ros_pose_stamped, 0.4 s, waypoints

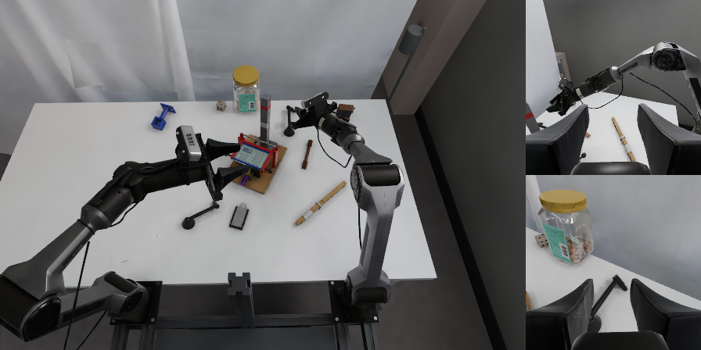R 588 -185 140, 81 43 -41, 49 -87 6, 36. L 235 7 371, 35 -92 -16, -94 -35 -1, 52. Camera -142 -38 951, 50 -1 -87, -1 -100 1
right_pose: {position: {x: 0.5882, y: -0.1851, z: 0.1403}, orientation: {x: -0.807, y: -0.228, z: -0.532, w: 0.113}}
right_gripper: {position: 0.0364}
left_pose: {position: {x: 0.2345, y: 0.0072, z: 0.3707}, orientation: {x: 0.625, y: -0.434, z: 0.535, w: 0.367}}
left_gripper: {position: 0.0518}

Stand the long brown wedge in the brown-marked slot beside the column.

right_pose: {position: {x: 0.5985, y: -0.2207, z: 0.1331}, orientation: {x: -0.867, y: -0.091, z: -0.490, w: 0.023}}
right_gripper: {position: 0.0376}
left_pose: {position: {x: 0.2329, y: 0.0035, z: 0.3725}, orientation: {x: 0.620, y: -0.438, z: 0.529, w: 0.380}}
left_gripper: {position: 0.0522}
